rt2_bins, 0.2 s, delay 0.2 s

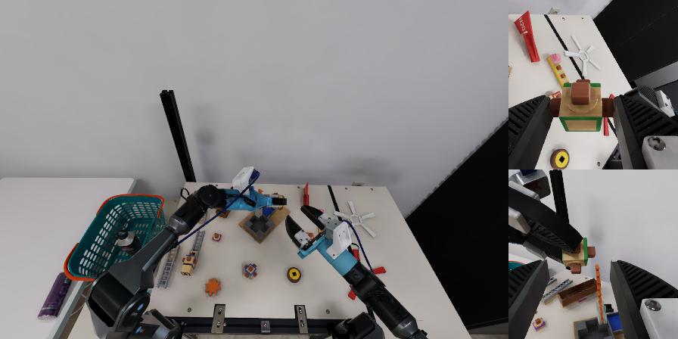R 259 -109 310, 79 61 4, 61 -79 -9, 58. L 309 -52 304, 32 -83 -46, -51 -55 66, 54. Camera -87 36 853, 70 -2 -71, 1 -100 3

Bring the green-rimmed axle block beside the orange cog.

0 128 128 128 128 128 128 97 125 126 131 127 127 126 222
